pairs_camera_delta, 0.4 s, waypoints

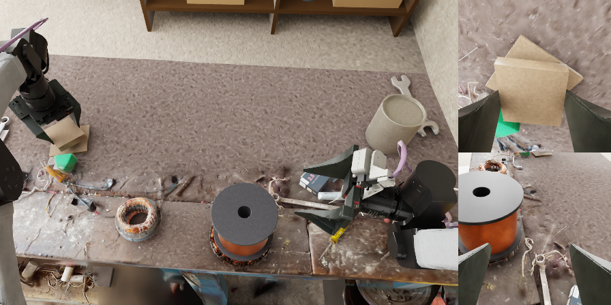R 145 71 646, -96 -23 18, 29 -84 45, 87. L -404 -54 829, -19 38 90, 70 -60 40, 66. Camera 715, 0 -55 -84

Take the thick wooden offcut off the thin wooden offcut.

R: position x=+0 y=+0 z=+0 rotation rx=-0.2 ry=+0.0 rz=+0.0 | L: position x=+41 y=-16 z=-7 rotation rx=-1.0 ry=+10.3 rz=+14.9 grip=-16
